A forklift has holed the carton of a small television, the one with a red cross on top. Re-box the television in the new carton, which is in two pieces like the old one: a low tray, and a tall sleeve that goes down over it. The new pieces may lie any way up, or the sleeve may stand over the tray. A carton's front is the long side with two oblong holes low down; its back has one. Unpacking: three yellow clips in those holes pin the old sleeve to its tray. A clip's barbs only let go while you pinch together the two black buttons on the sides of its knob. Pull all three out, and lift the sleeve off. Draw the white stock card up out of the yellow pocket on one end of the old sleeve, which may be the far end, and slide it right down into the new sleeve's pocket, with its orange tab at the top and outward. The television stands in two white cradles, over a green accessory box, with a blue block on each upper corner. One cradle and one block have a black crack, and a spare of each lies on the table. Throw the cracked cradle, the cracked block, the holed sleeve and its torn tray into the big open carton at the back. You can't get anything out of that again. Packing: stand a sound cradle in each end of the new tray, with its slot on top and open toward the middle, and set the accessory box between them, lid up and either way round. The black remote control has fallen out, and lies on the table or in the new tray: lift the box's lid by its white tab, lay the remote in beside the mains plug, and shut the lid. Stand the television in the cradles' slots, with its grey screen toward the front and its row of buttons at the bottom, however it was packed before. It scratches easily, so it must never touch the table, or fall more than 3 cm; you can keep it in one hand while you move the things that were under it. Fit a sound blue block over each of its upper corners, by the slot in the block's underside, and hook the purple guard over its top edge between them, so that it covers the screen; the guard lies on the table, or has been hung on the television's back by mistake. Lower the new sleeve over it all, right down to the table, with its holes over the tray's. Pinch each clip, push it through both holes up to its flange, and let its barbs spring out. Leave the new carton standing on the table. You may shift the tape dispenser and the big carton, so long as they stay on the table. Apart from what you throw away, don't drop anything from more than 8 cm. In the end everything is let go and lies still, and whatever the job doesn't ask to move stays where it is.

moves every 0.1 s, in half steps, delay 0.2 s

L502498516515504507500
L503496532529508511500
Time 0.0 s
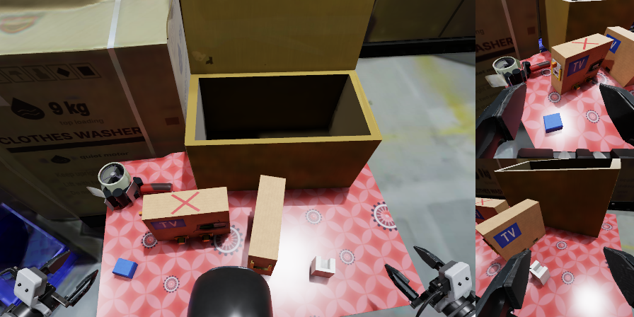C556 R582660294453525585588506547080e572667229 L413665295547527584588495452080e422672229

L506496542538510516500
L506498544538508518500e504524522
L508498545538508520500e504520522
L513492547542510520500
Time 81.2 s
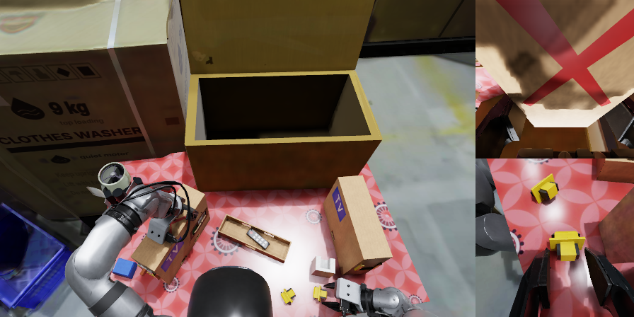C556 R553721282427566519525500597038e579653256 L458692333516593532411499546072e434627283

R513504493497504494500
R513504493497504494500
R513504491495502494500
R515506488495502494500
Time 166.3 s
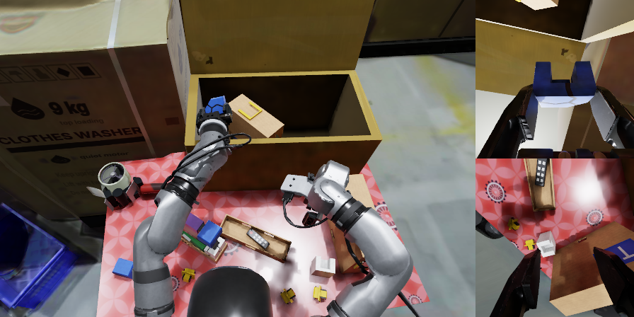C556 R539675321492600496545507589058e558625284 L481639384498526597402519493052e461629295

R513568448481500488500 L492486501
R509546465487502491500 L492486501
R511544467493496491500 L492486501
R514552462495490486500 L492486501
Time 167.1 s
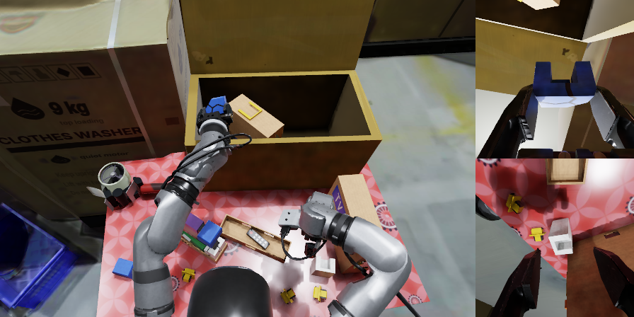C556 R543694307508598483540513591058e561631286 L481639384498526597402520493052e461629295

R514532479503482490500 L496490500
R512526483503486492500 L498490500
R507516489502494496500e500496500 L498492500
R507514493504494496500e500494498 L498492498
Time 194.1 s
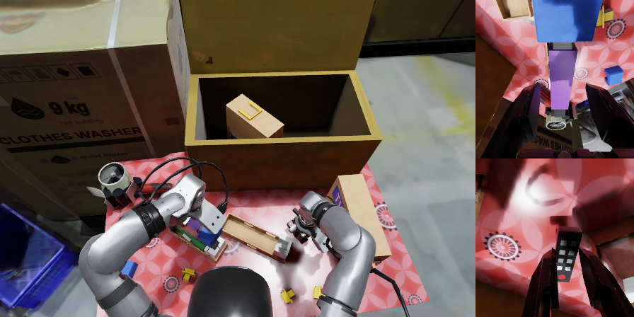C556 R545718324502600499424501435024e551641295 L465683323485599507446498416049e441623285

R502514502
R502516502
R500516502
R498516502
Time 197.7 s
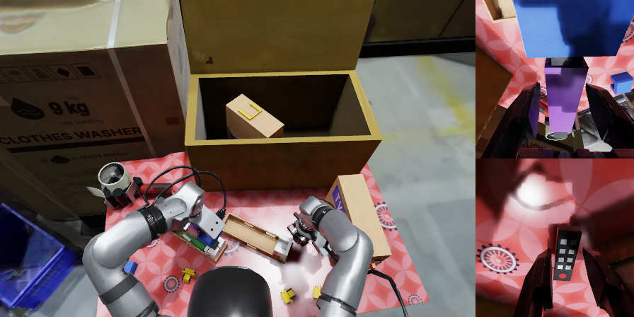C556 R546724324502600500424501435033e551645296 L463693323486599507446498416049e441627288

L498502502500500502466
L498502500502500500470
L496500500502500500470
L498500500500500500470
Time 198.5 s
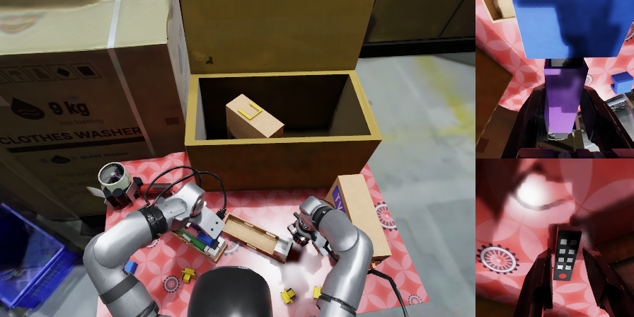C556 R546724324502600500424501435033e551645296 L463693323486599507446498416031e441627288

L496498502
L496494502
L485492510
L475492516
L464494526
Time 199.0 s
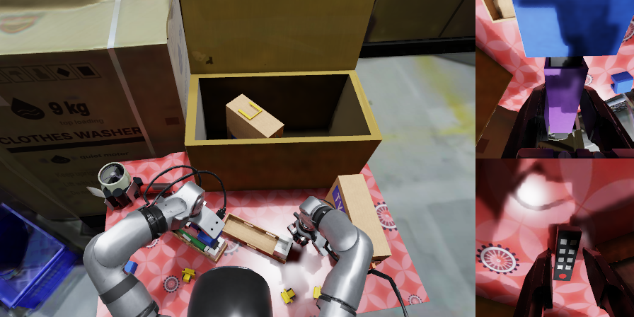C556 R546724324502600500424501435033e551645296 L463693323486599507446498416031e440627288

L462498526
L464498524
L475498516
L481498514
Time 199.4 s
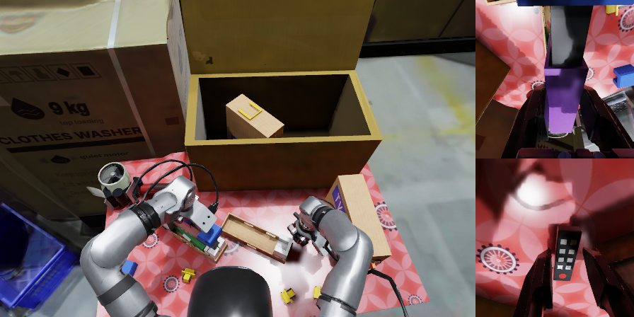C556 R546724324502600500424501435033e551645296 L458692327486599507446498416031e439629288

L483500512
L483500512
L483500512
L485500510
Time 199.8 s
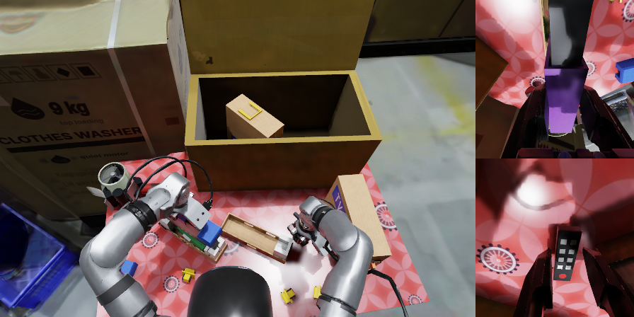C556 R546724324502600500424501435033e551645296 L454692329485599506446498416031e438630288

L487498509
L489500507
L489504507
L492502505
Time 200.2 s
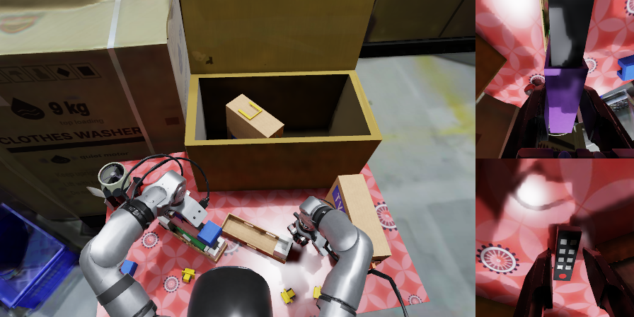C556 R546724324502600500424501435033e551645296 L452693330485599507446498416031e437630288

L496500504
hold
hold
hold
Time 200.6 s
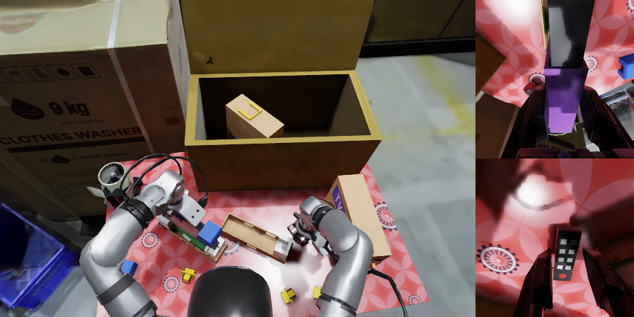C556 R546724324502600500424501435033e551645296 L451693331485599507445498416031e437631288

L498500500502500500516
L498500500502500500516
L498502500500500502513
L500500500
hold
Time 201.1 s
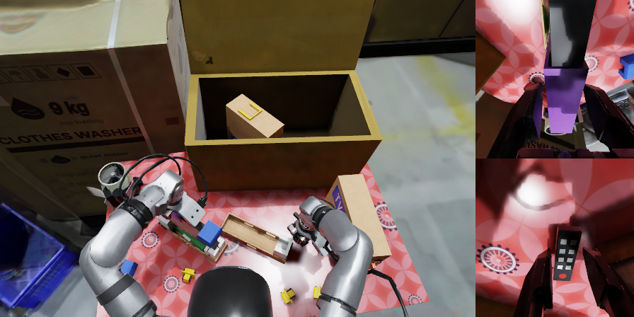C556 R546724324502600500424501435033e551645296 L451693331485599507446498416044e437631288

hold
hold
L513494491
L526488481502500500500
L538490474
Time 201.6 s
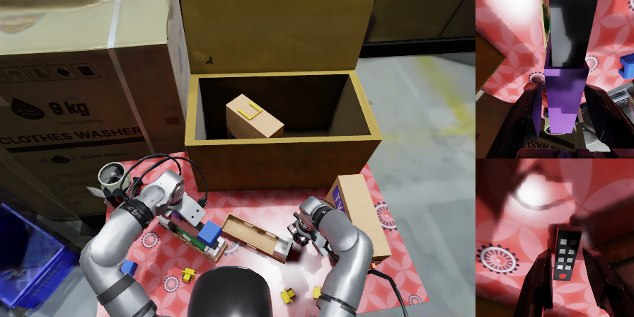C556 R546724324502600500424501435033e551645296 L451693331485599507446498416045e437631288

L538494474
L532498479500498496500
L528496483
L525496488
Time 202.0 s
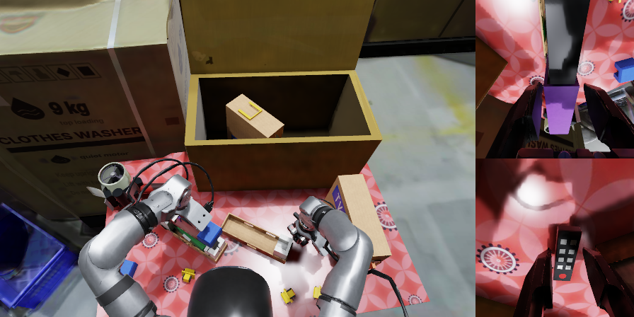C556 R546724324502600500424501435033e551645296 L456692328484598508446498416045e438629287

L523496490
L519496492
L517496492
L517494490
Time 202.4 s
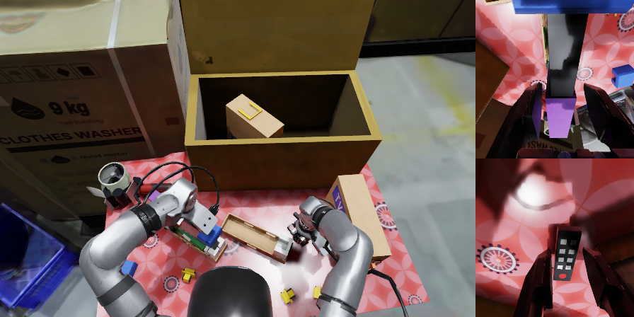C556 R546724324502600500424501435033e551645296 L459692326484598508447498416045e439628287

L517494490
L513494493
L510496497
L508496499
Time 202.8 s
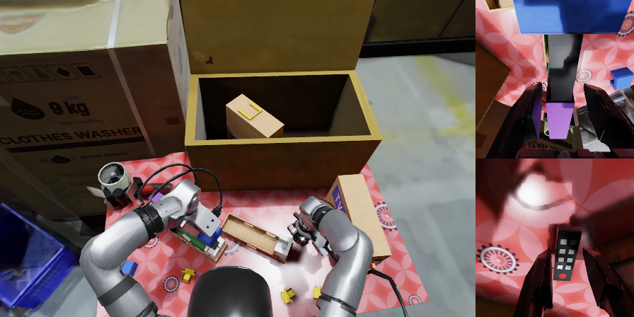C556 R546724324502600500424501435033e551645296 L461692324485598508447498415045e439627287

L508496499
L506496499
L506496499
L506498499
L506496499
L506496499
L506498499
L506498499
L506496499
L506496497
L506496497
L506498499
L506498499
L504496500
L504496500
L506496499
L506498499
L506498499
L504496500
L504496500
L506496499
L506498499
L504498500
L504504500
L506510501502500496500
L504514502
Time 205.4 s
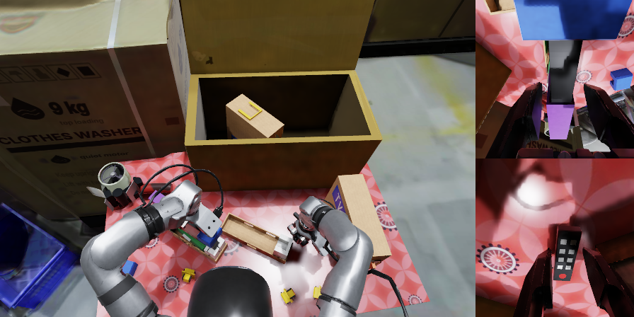C556 R546724324502600500424501435033e551645296 L461692324485599508446499416045e440627287

L504514500
L502514500
L502514498
L500516498
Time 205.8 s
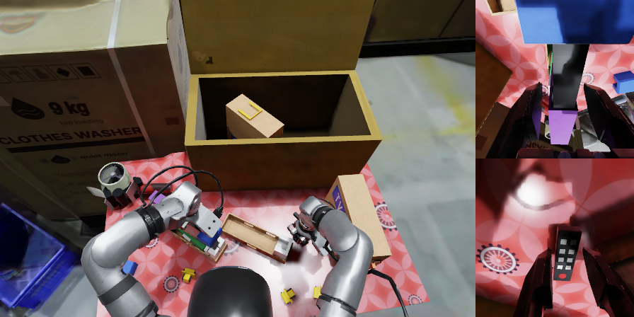C556 R546724324502600500424501435033e551645296 L462694325486599509447500415045e440628288

L500512498
L500506498500502500460
L502502500502502500460
L502502500502502500469
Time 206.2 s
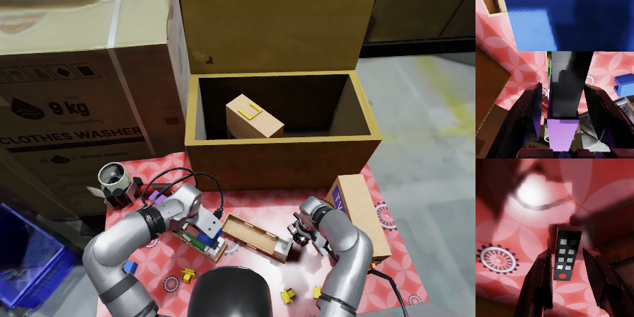C556 R546724324502600500424501435033e551645296 L462696325487599508447500415038e440629288

L502500500502500500479
L502500502502502500479
L502500502502502500479
hold
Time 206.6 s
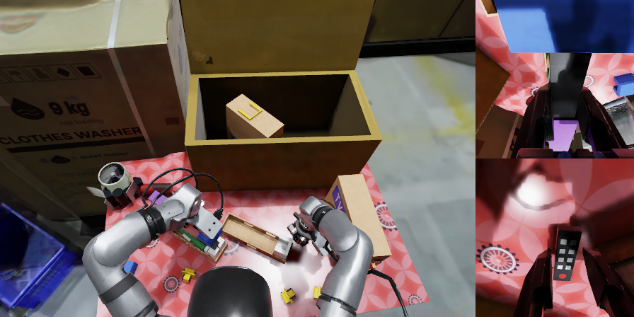C556 R546724324502600500424501435033e551644296 L462696324486599508447499415022e440629288

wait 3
R500476500 L502484502
R500450500 L502468502
R496432498 L502454502
R493432495 L500446502
R479438492498498504500 L500446502
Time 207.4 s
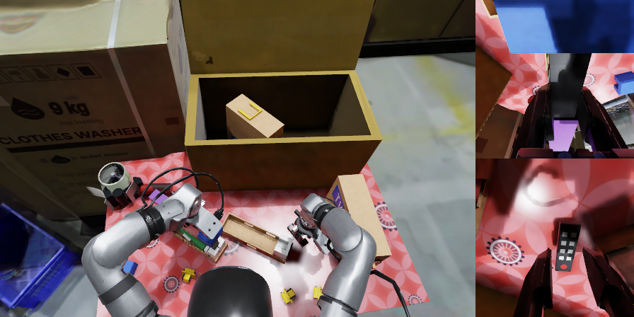C556 R546718325503600501424503435033e552641295 L462694324486599509445500416022e440628288

R467442491501496506500 L498446500500500498490
R445452489503492510500 L490454501498506498490
R430460487505490512500 L482460502498512498490
R443474490505492510500 L486472503498510500490
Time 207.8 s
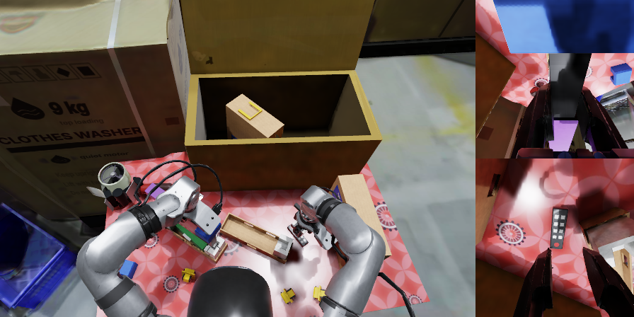C556 R543707324501600501425501434033e552634293 L461686325485598509445500417022e439625285

R439480490505492512500 L478476506500514502490
R429482489507490513500 L471478507500518502490
R427484491507490513500 L468480505500520502490
R418486488507488513538 L464484503500522502490
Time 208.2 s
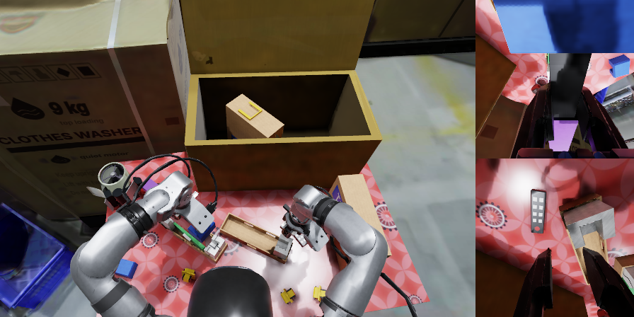C556 R533703322496600504428500431033e551631292 L458682325487599508438498421022e437625284

R414486486509486513538 L460490502498524500490
R416486486509488513523e489506509 L458494502498522500490
R414488484509488513505e487510509 L456498500500524500490
R410488483510488515500 L454498498500526502490
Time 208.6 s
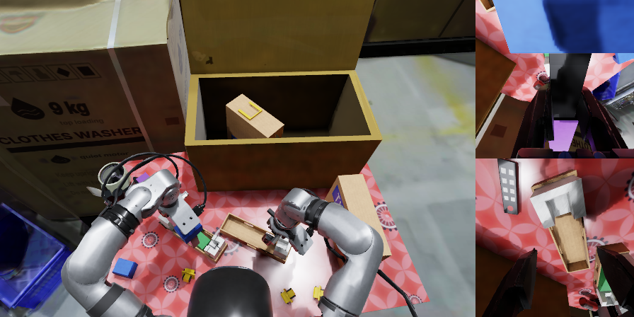C556 R519702320489599509434499425070e549630293 L450681325488599510427498432022e432627281

R412488480509488513500 L454500498500526500490e487504487
R414492480510490515500 L455502496502526500490
R414492480510490515500 L453504495502524500490
R418492482510490515500 L455504494502522500490
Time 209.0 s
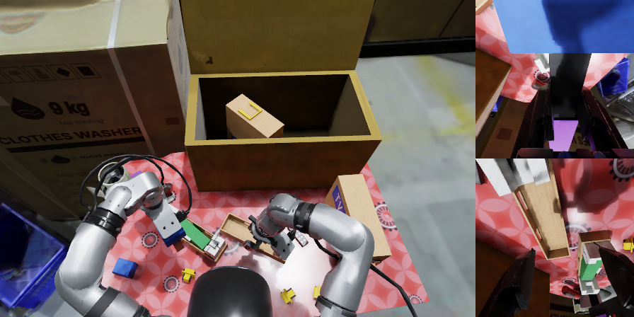C556 R507701317483598512439499421070e546631295 L443682325489599511419497442022e430629279

R440494486505494512500 L472500497500516500490
R451500489505496510500 L476500496500514500490
R455506490505498508500 L482498496502512498490
R457508490505498508500 L480498496502512500490
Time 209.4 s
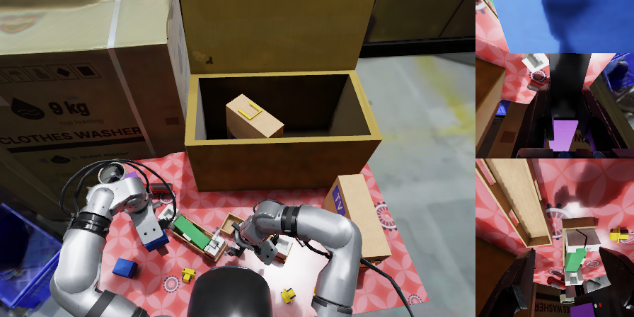C556 R495701315477596517443500418070e540633297 L435683324491599512412497453022e427631278

R463504494503498508500 L484498498502510500490
R469504493503498506500e491520507 L488498499502508500490
R471502495e491518507 L490496499
R476498498503498506500 L492496501502504498490
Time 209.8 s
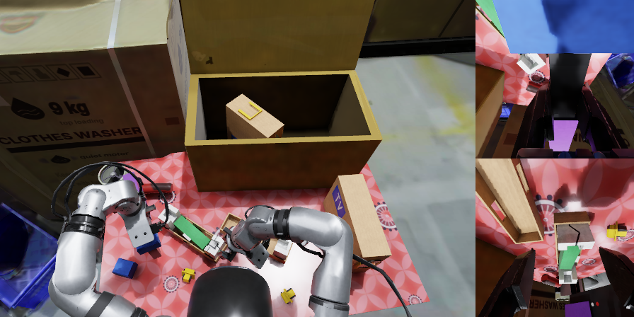C556 R490703314474595518444501417070e538634298 L432684323491599513409497459022e427631277

R478496500503498506500 L494496501
R478500498503498506500 L492496501502504498490
R478500498502498504500 L494496501502504498490
R482498500 L494496501
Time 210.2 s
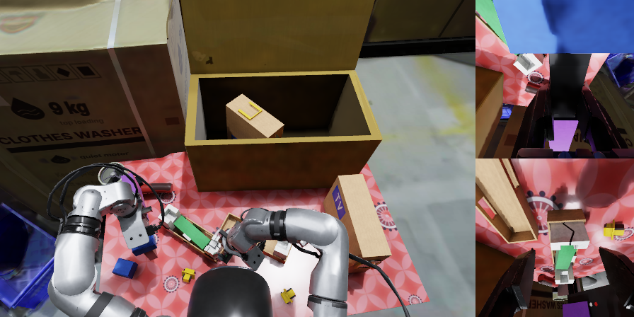C556 R487705313473595518445500417070e536637299 L430685322492599513408497461022e426632277

R486496499 L498494502
R490496499 L500494502
R490494499 L502496502
R490494499 L502496504
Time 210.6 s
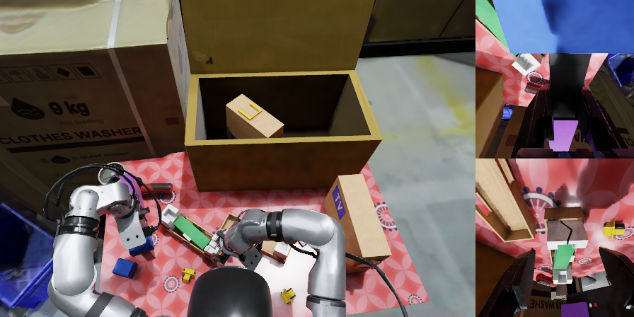C556 R486705313473594519445501416070e535637299 L429685322492599513407497463022e426632277

R492494499 L502496504
R492496499 L502494504
R492496499 L502494504
R492494497 L504494504
R492494497 L504494504
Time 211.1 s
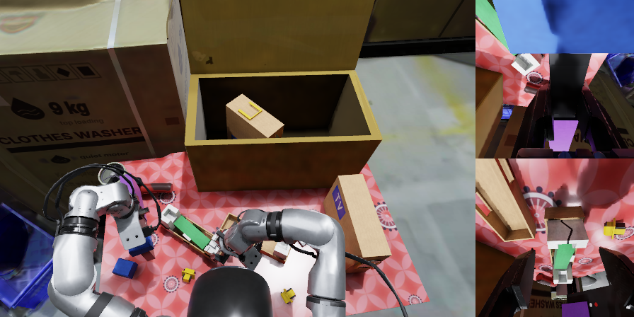C556 R486705313473594519445501417070e535637299 L428685322492599513407497462022e426632277

R492494497 L504494504
R492494499 L504494504
R490494499 L504494504
R492496499 L504494504
R494498499 L504494504
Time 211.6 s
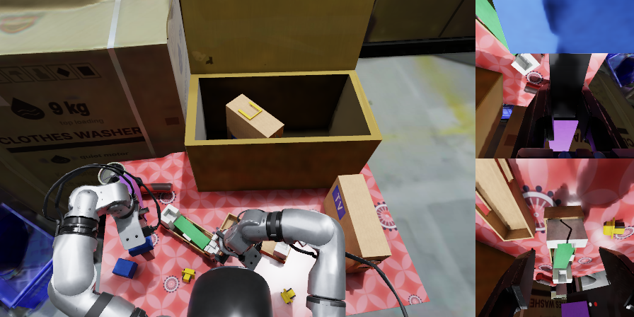C556 R485705313473594519445501416070e535637299 L428685322492599513407497462022e426632277

R494496499 L506496501
R494496499 L504496502
R494498499
R494498499
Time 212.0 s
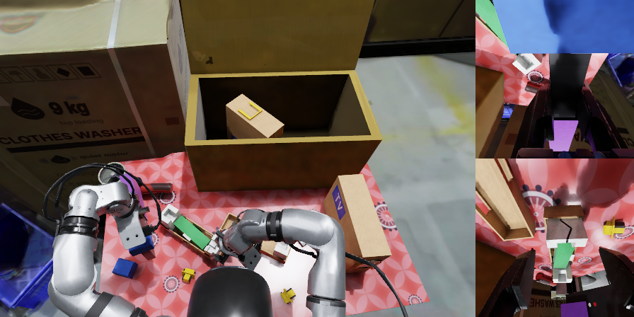C556 R485705313472594519445501416070e535637299 L429684322492599513407498462022e426632277

R494498499
R494498499
R494498499
R496498498
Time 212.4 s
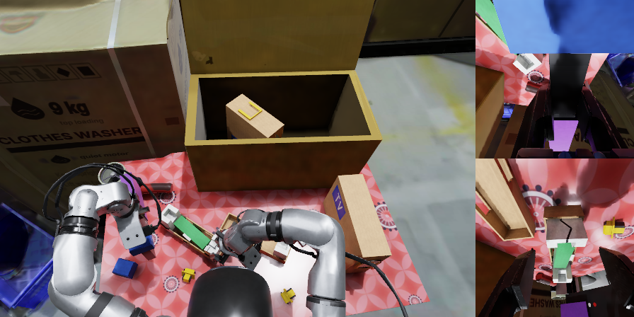C556 R485705313472594519445501416070e535637299 L429684322493599513407498462022e426632277

hold
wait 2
R494502505502500502500
R489506509504500504500
R489512511504500504500
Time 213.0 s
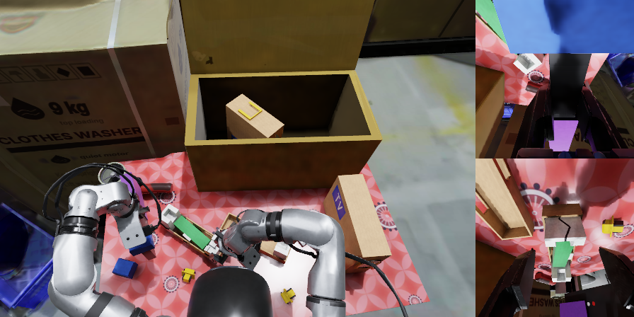C556 R484705313472594519445500416070e535638299 L429684322493599513407498462022e426632277

R491516511
R491522511
R491526511
R495520511
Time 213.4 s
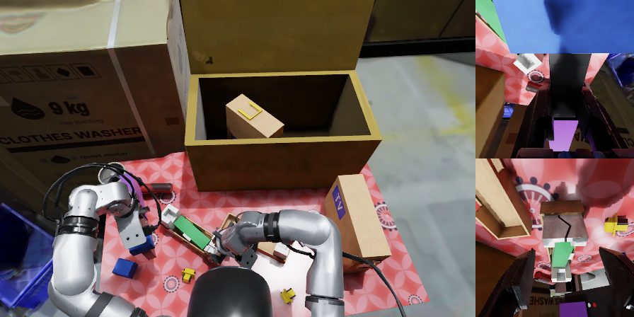C556 R482707314470593520445500416070e533640300 L429684322493599514407498462022e426632277

R497516510
R499516508
R497518506
R499516508
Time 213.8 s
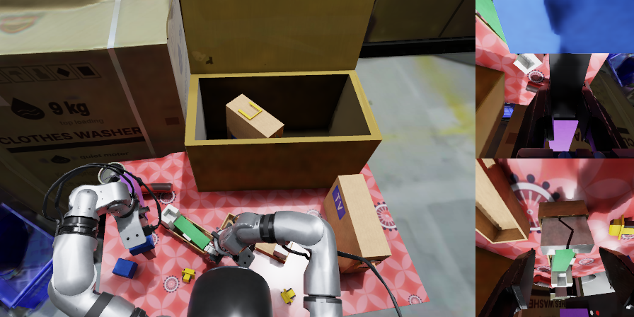C556 R481710315470593520445500417070e532642300 L429684322493599514407499462022e426632277

R497516508
R501510506
R501510506
R499510506
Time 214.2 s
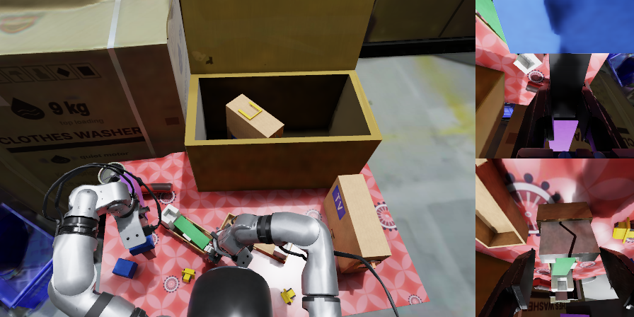C556 R480713315470593520445500417070e530644300 L429684322493599514407499462022e426632277

R501510506502500498460
R500504504502500498460
R504502502502500498460
R502502502502500498460
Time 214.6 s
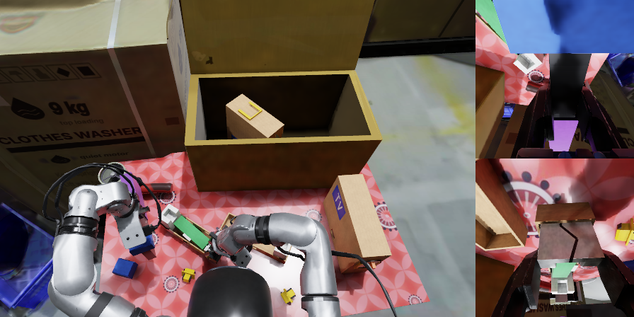C556 R479714316470593520445500417055e530645300 L429684322493599514407499462022e426632277

R502502500502500500460
R502502500502500500460
hold
R504502502
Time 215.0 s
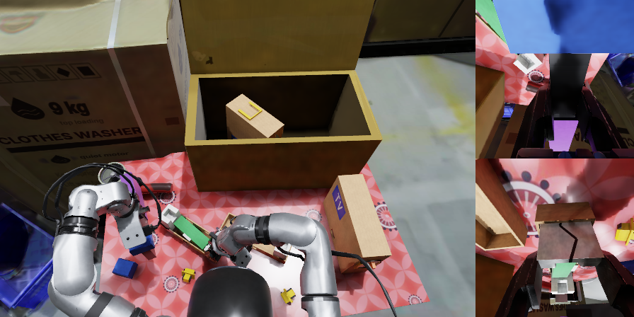C556 R479714316470593521445501417053e530645300 L429684322493599514407499462022e426632277

R504502502
R504502502
R504502502
R504502502
R502502502
R504502502
R502502502
hold
R504502502
R504502502
R502502502
R504502502
R504502502
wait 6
R513500493
R525498486
R545498469
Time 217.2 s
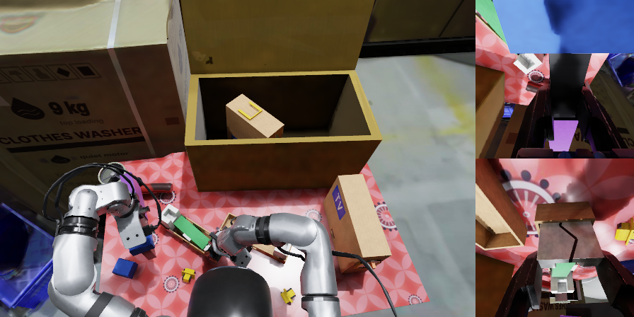C556 R480714316469593522445501417053e532645300 L429684322493599514407499462022e426632277

R558498454
R563498444
R559498442
R557498442
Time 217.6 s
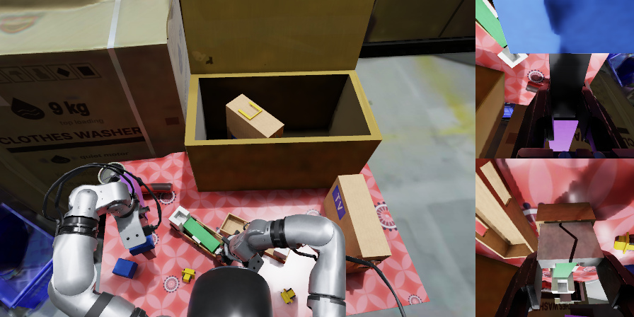C556 R489714312471593523443502418053e539645299 L429684322493599514407499462022e426632277

R559498442
R542498454
R525498467
R510488479
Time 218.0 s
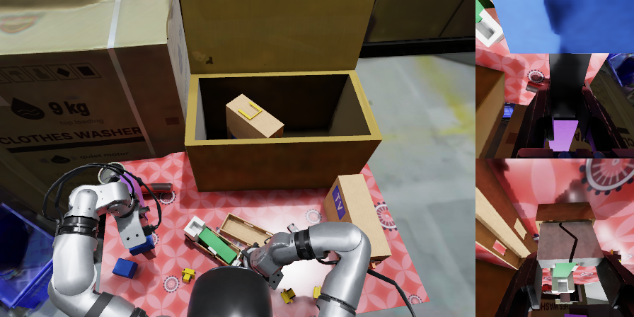C556 R502714303471593523443502418053e551644296 L429684322493599514407499462022e426632277

R509478485
R503454488
R497434490e513464485
R495432492494502505490e516466480
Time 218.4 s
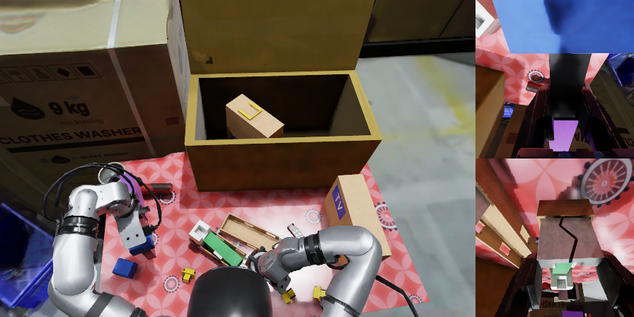C556 R504711302470593524444503417053e555642293 L429684322493599514407499462022e426632277

R494438497493504509490
R493442507493510515490
R491446511494514521490
R494450517492518525490
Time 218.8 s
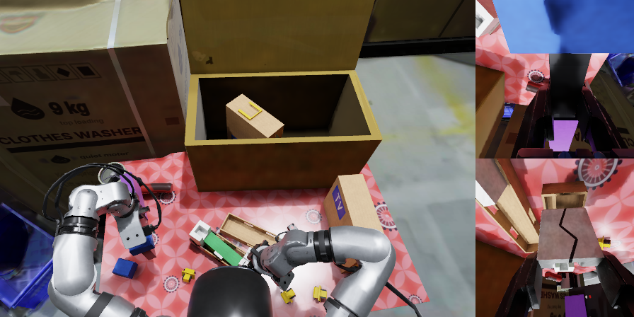C556 R504700303469592524442501419053e558636290 L429684322493599514407499462022e426632277

R494450523493522529490
R495450529493524531490
R493448531493524533490
R493446535491524535490
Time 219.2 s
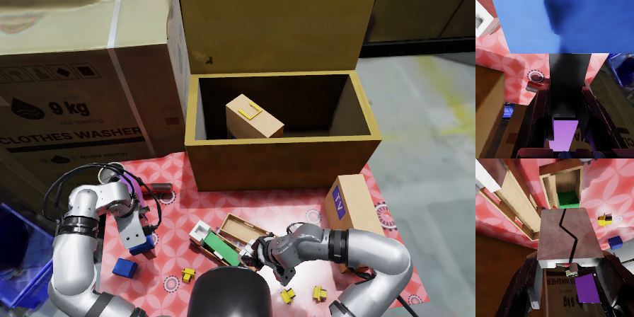C556 R505692306460588526433490427053e563633284 L429684322493599514407499462022e426632277

R495448535492526537490
R498448536492528539490e522510476
R500448538492528539490
R500442540494526541490
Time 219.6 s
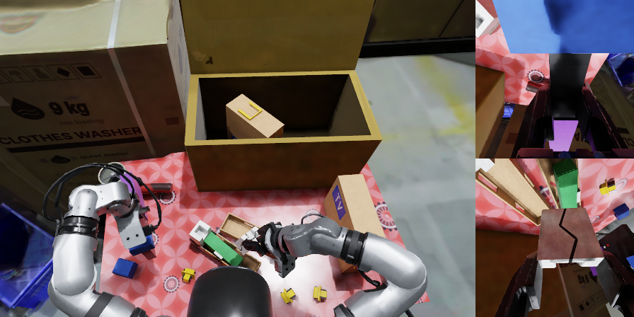C556 R505685312448580530425474439053e567633279 L429684322493599514407499462022e426632277

R500438542494526541490
R504442542492526541490
R504442542492526543490
R508442543494526543490
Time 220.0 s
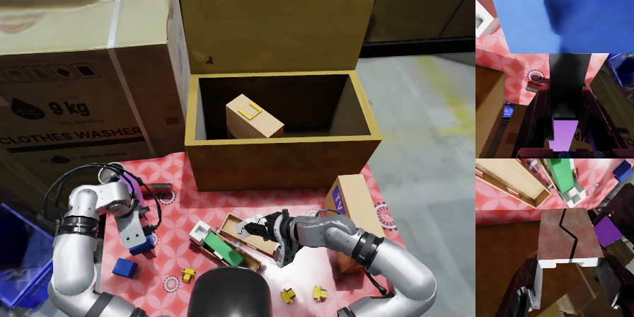C556 R507677320437568537423453456053e570634275 L429684322493599514407499462022e426632277

R508442543494526543490
R510440545494526543490
R512438545494526545490
R507454531497518530490
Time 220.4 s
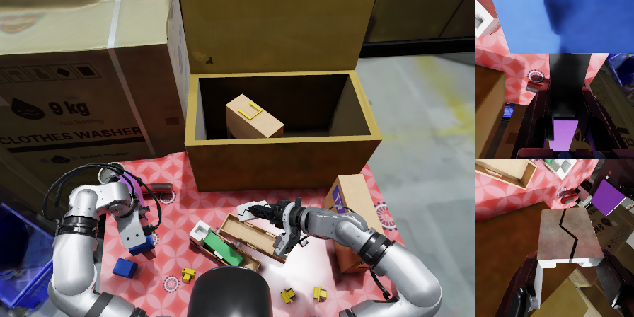C556 R508670326431557544429437469053e571634273 L429684322493599514407499462022e426632277

R500470516500508518490
R494480505501502510490
R494484503501500508490
R494484503501500506490
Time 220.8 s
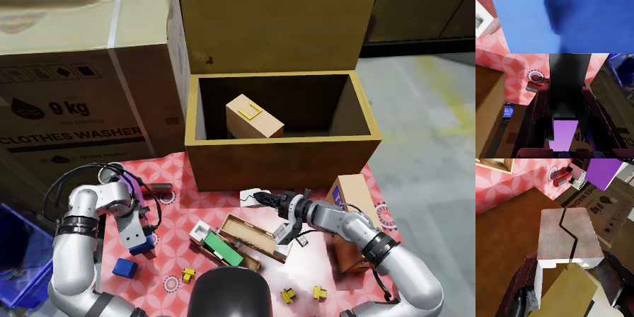C556 R510666330428548550435427477053e572635272 L429684322493599514407499462022e426632277

R494486503
R494486501
R492486501
R492486501
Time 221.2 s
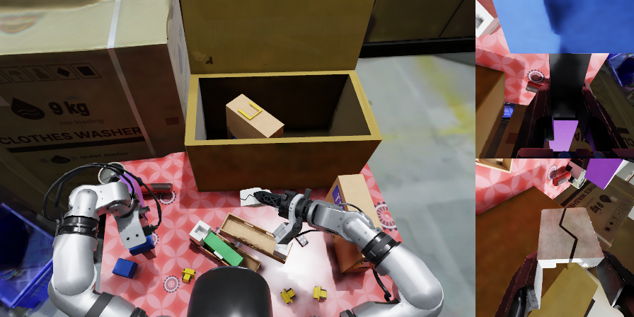C556 R510665331428548550435427478053e572635272 L429684322493599514407499462022e426632277

R492486501
R492486501
R492486501
R494488501
R494490501
R494490501
R496492500
